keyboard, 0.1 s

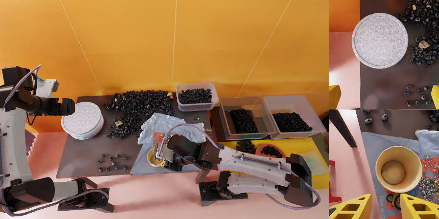R 4 744 248, -58 79 18, 20 -8 98, 28. L -412 567 389, -2 87 49, 100 0 4, 94. Camera 885, 0 83 56, 100 0 0

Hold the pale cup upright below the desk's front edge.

R> a3 f1 s1 q1 x1
